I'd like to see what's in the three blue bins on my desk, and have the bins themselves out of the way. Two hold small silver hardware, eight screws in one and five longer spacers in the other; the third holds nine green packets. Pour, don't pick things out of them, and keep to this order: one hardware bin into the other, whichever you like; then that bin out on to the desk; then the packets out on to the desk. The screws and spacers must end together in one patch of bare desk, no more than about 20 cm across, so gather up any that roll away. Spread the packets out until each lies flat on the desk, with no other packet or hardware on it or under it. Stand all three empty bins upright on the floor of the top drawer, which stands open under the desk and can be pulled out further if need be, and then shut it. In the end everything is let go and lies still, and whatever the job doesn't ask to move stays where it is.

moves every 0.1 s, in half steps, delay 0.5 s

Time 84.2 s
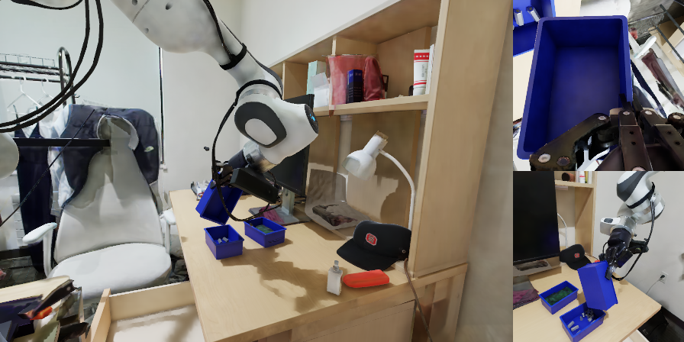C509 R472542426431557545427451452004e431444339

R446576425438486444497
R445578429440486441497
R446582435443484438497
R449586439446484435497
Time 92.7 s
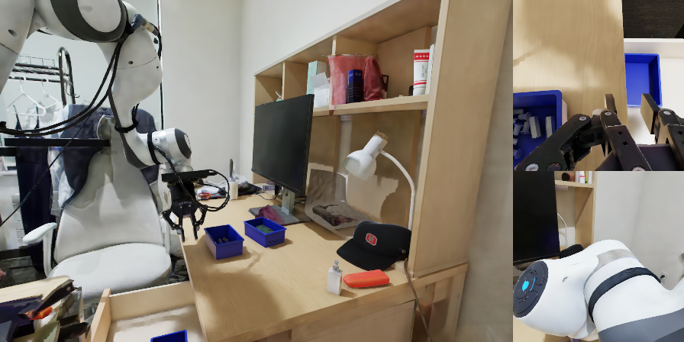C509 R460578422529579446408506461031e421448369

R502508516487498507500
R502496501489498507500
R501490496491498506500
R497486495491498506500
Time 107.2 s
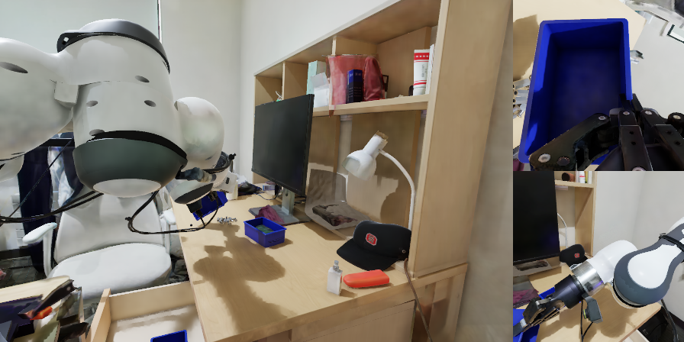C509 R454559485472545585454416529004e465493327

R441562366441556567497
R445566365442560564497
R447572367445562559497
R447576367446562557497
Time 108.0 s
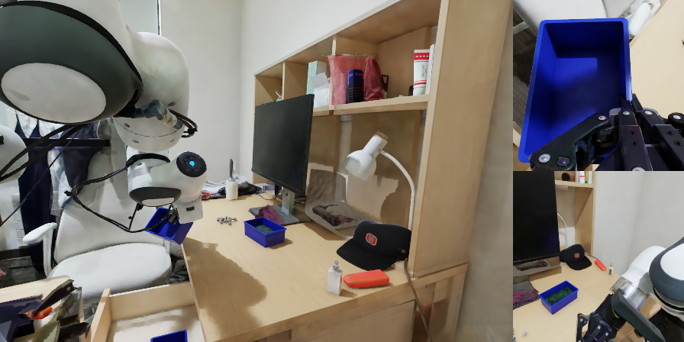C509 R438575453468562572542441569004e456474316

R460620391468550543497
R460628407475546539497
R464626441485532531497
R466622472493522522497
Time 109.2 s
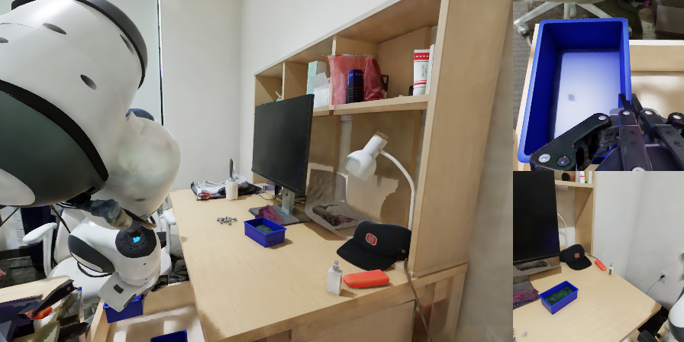C509 R426618413472575560593504537004e461492307

R497500503
hold
hold
hold
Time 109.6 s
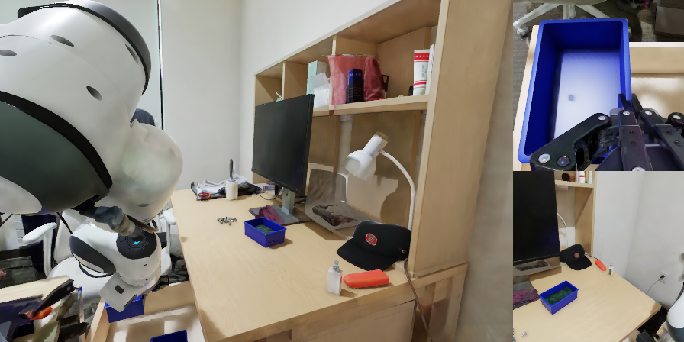C509 R425619414472575560593504538004e462493308

hold
hold
hold
R498520500
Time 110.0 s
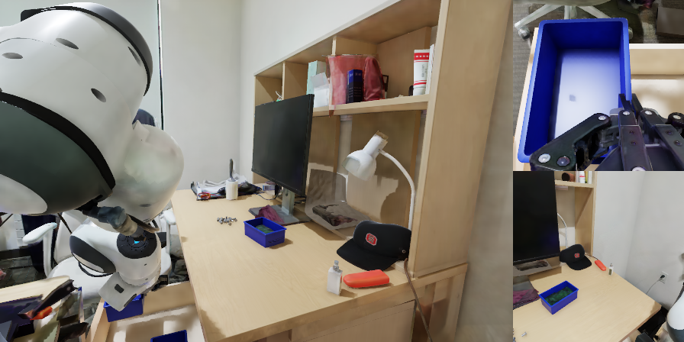C509 R425619414472575560593505537004e462494309

R498542500
R498566500
R499582502500498498497
R499588504
R498588507
R498584507
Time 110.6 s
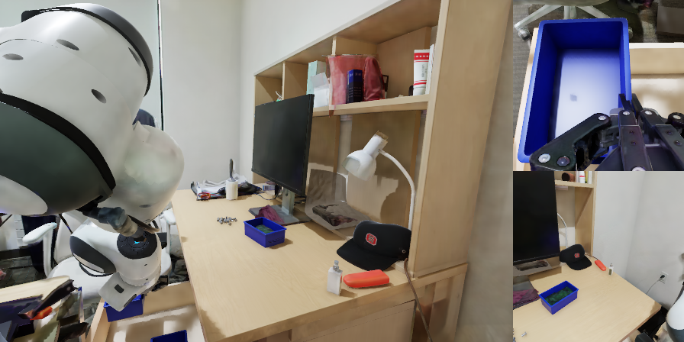C509 R425619414472575560593506537004e462495309

R498578507503496497497
R500568506503496497497
R500560508503496495497
R500548506503496495497
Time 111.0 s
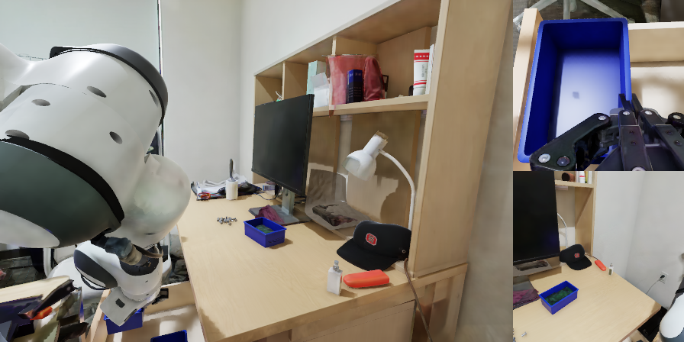C509 R425630413471575559593508536004e464503311

R498538507503496495497
R499524502503496495497
R498514500503496495497
R498506499503496495517
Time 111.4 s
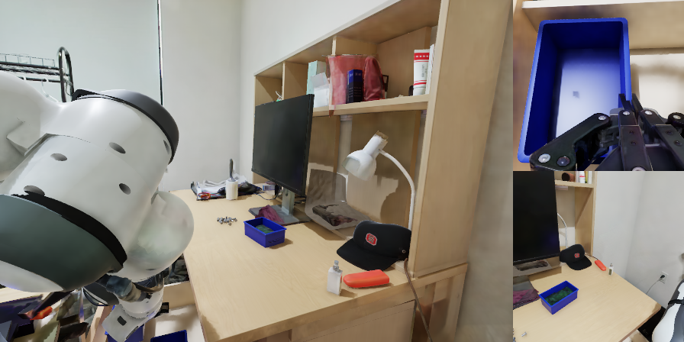C509 R424640414471575559593508536004e465513312

R498504499503496495517
R497502497503496495516
R497502497503496495507
R497502497
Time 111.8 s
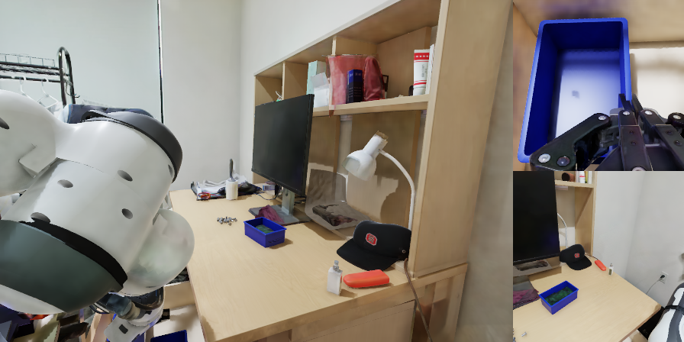C509 R424646415471575559593508536004e465519313

R499502496
hold
hold
hold
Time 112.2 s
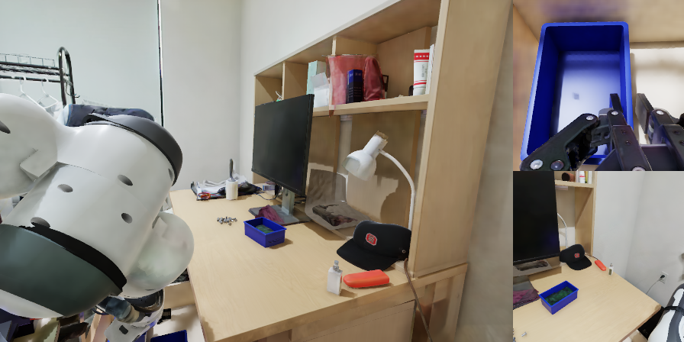C509 R424646415471575559593507536021e465520313

hold
hold
hold
hold
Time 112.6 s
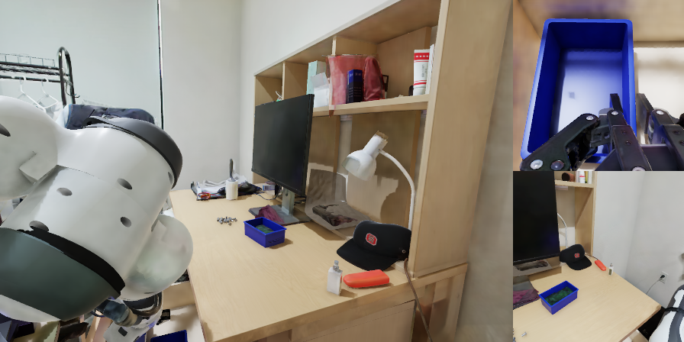C509 R424647415472575559593505538021e465520313

hold
R498480500
R498462500
R498422500
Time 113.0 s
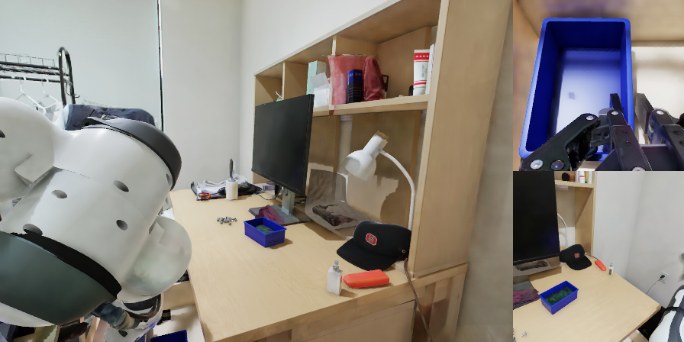C509 R425647415472575560593505537021e465520312

R500386498
R502348493
R500326485493500504500
R505316488490498502500
R506316492488494503500
R526332504489484499507
R548348510490476494507
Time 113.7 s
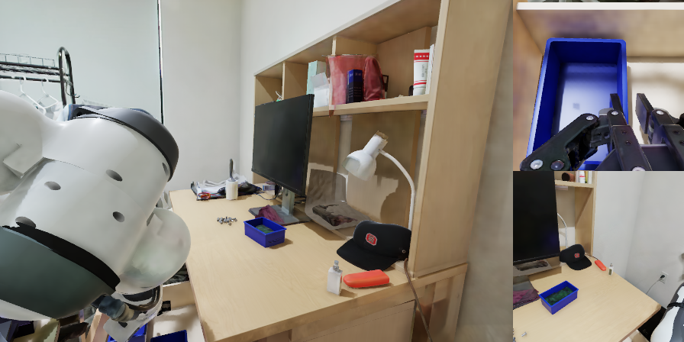C509 R425638417473573562593503537021e464515311

R579376517491472490508
R601396524491472488500
R624416532491476490505
R638424547492480492500
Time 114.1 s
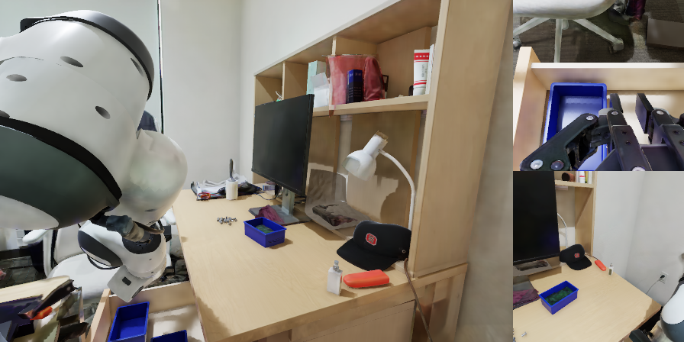C509 R428612422473572565593502537022e461493309

R649430557493486496500
R651432565491488498500
R654440568492492502500
R654446570491494504500
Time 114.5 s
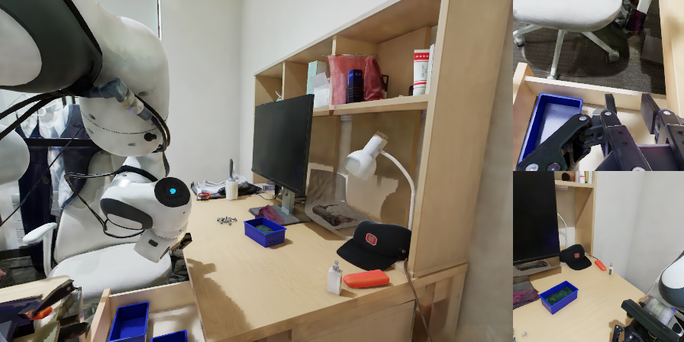C509 R437595426470572563588496547031e452469311

R657448572491496506505
R657448572493498506505
R658448575494498508505
R657450580496498509500
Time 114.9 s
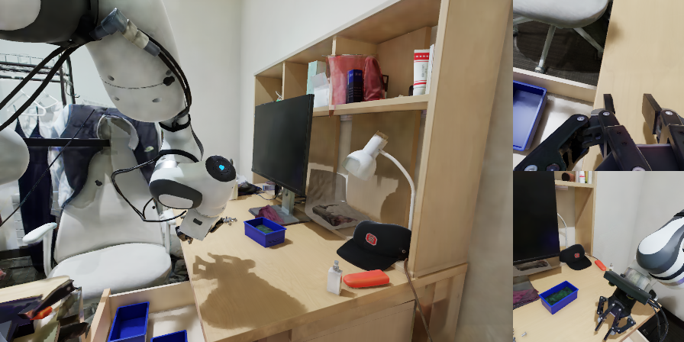C509 R461584433467573560583493555034e446459318

R637456575497498513500
R617460571498498515500
R572472556499498513500
R538480544501498510500
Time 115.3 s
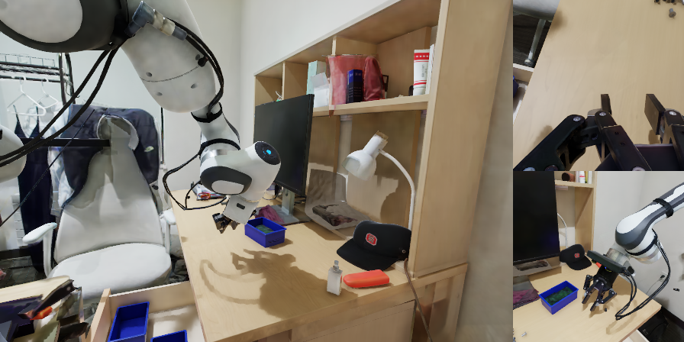C509 R485578440467575556582494557039e449461327

R511486534500500508500
R499486529498500507500e501506529
R494484524498500507500e496498526
R492480525497500505500
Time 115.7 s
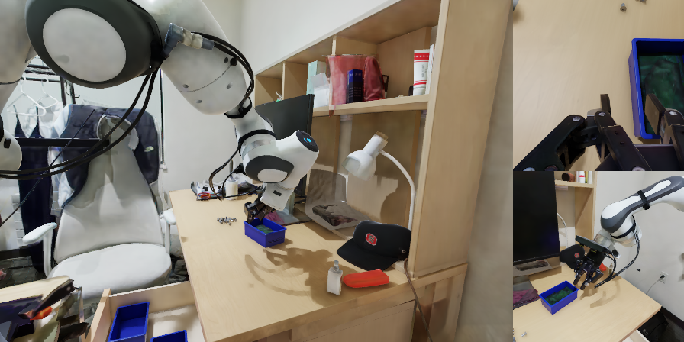C509 R506572446464576555582497558039e455468334

R492478525
R494484516
R497490503
R498496492
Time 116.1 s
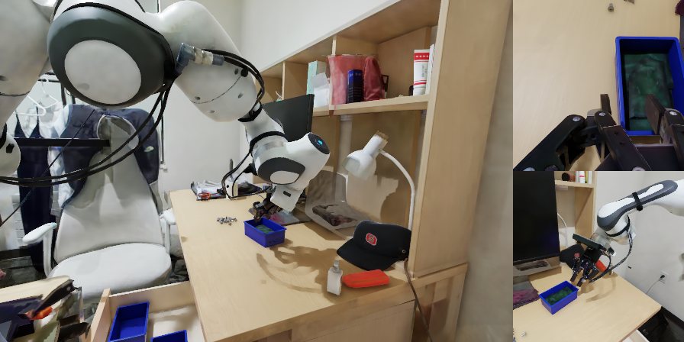C509 R510573448463575555582498558039e457472336

R499498490
R498498492
R497500495
R495500497
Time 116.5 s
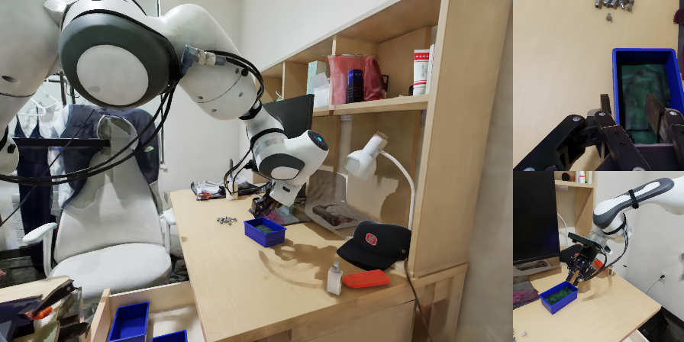C509 R509571452461574555582500558039e457472339

R493502498
R493502498
R495502497
R498502499
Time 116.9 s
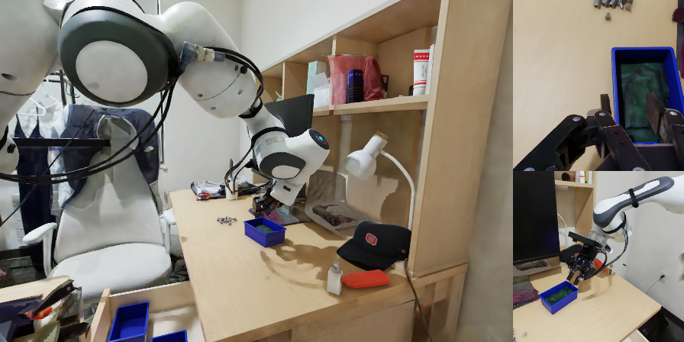C509 R510570451461574555582501557039e457472339

hold
hold
hold
hold
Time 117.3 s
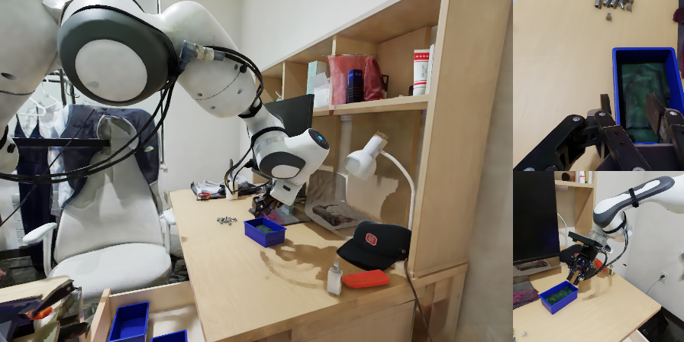C509 R509570451461574554582501557039e457471339

hold
hold
hold
hold
R496520507
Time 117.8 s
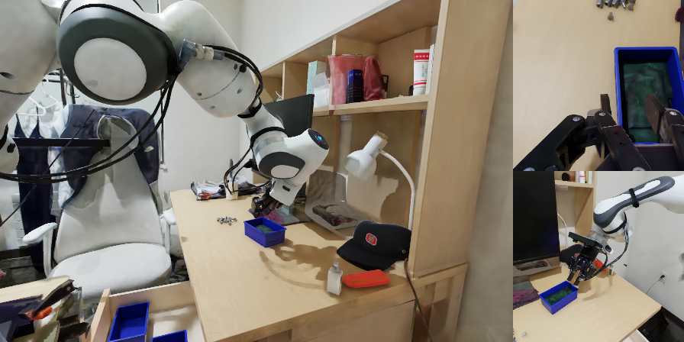C509 R509570451461575554582501558039e456471339

R493542512
R492564517
R493582520
R497588521
R499586521
R505574519
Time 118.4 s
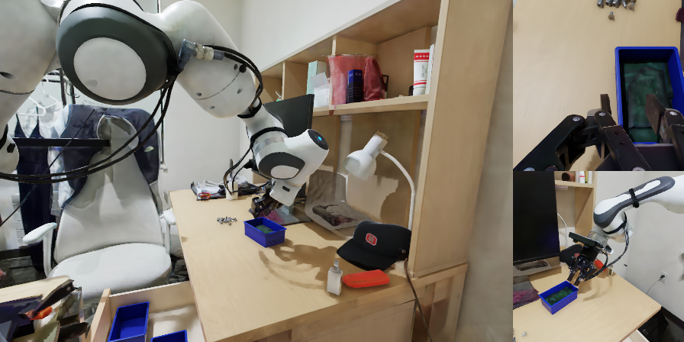C509 R508571451461575554581501558039e457471339

R508564516
R512544515502500500461
R514530515500500498461
R516520514500500498464
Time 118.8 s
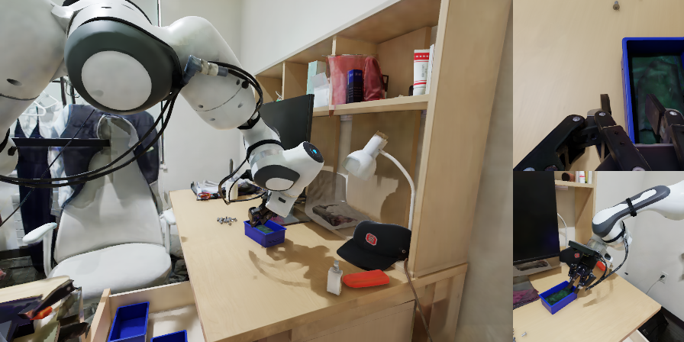C509 R506579451461575554582501558039e458474340

R516516514500500498473
R514516515500498498482
R512516514500498498491
R509510512500498500495
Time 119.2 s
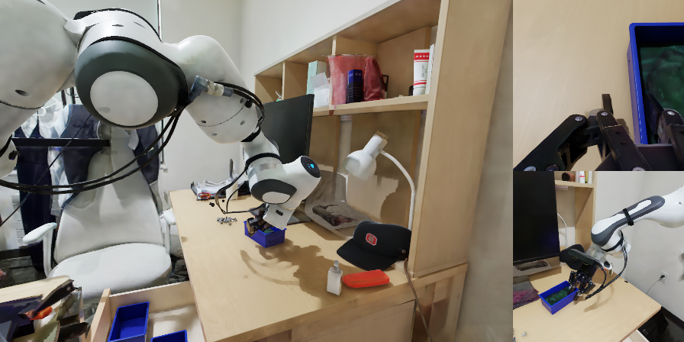C509 R505587452461574555582501557036e460478341

R504502509
R501502504
hold
R498502499
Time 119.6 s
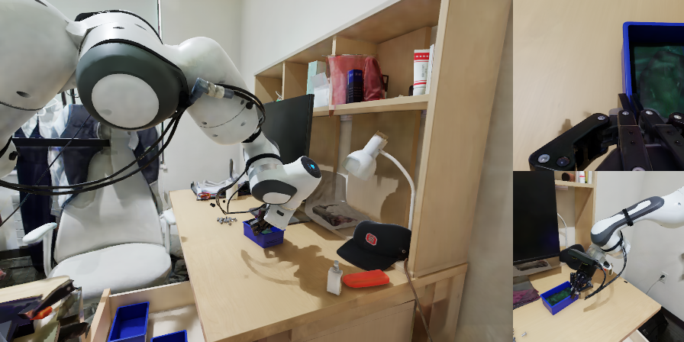C509 R506587452461574555582500558005e460479341

R497502497
R497502497
R495502497
R495502497
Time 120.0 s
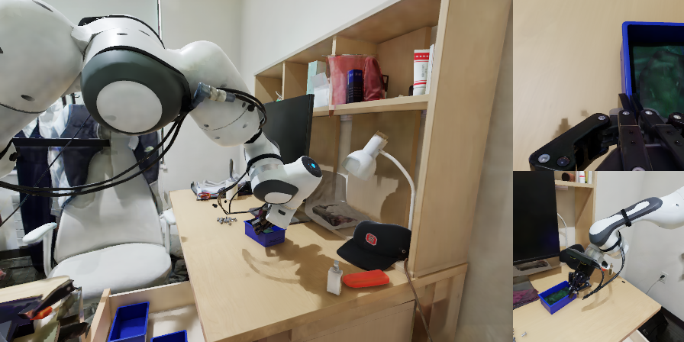C509 R507588454462574555581499558004e461480342

R495502497
R496502499
R496504499
R496504499
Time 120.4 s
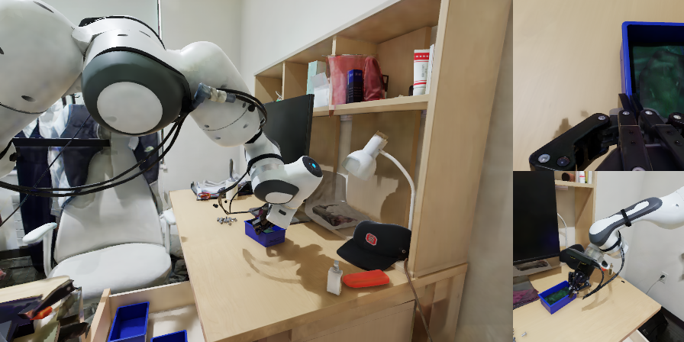C509 R507587454462574555581499558004e461480342

R496504499
R496504499
R496484499
R496464499
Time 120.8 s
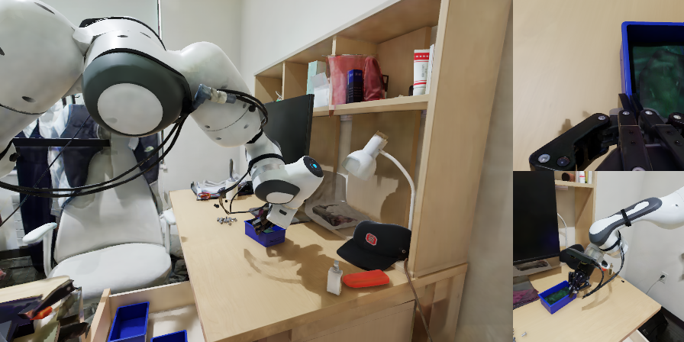C509 R507587454461574555581500558004e461481342

R493432498498500499496
R495402495
R481394476481504484496
R469396460466508472497
R448408443453512462497
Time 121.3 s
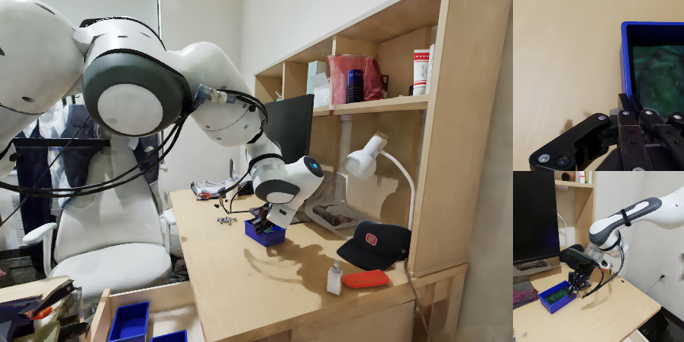C509 R507587454461574555582500558004e461481342

R436422436445514456497
R432438427443516453497
R432444420442518451497
R432446418443520453497
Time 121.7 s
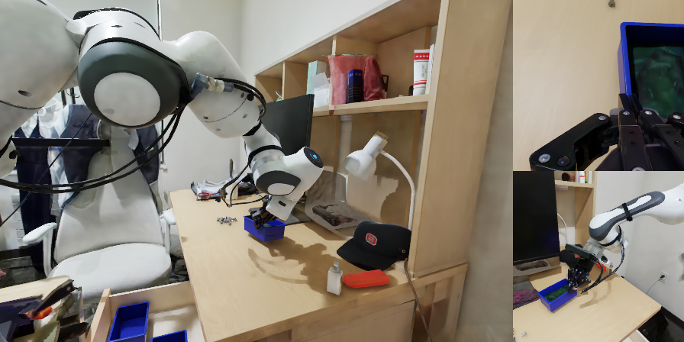C509 R506581454461576552582504556004e458476342

R430444419445520454497
R437446429454518458497
R443446438460514465497
R463452454475508475497
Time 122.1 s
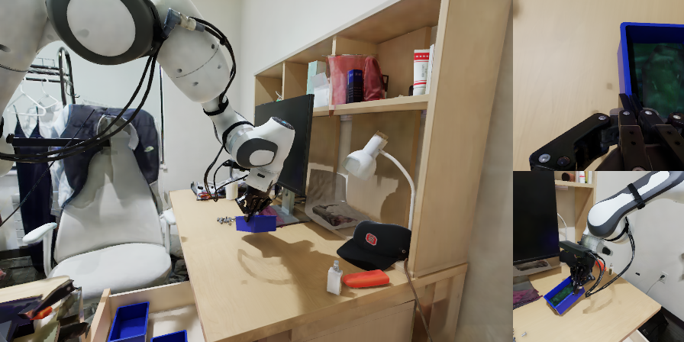C509 R496574447474592530586507551004e445458347

R486456470489504482497
R501462481499500488497
R507466488502498491497
R507468494502498493497
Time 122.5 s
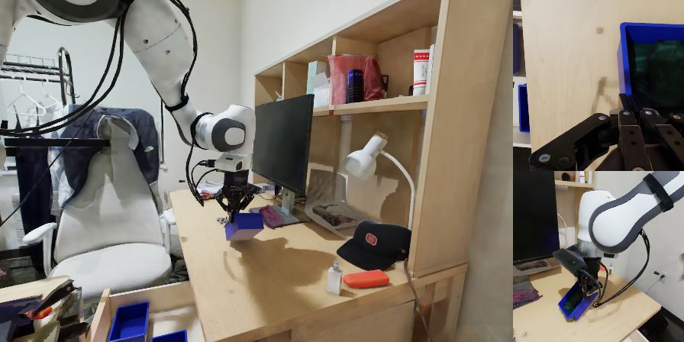C509 R485572438493600503591506541004e430446354

R504466499502496493497
R500468502502496493497
R498474500503496495497
R496484501
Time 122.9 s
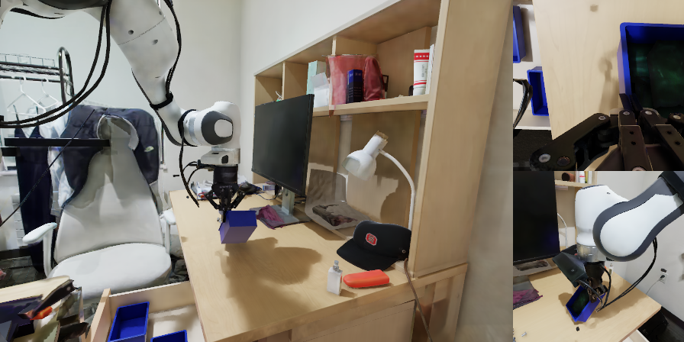C509 R481571434498600494593504536004e423443355

R496494501
R499502504
R501506506
R504508507
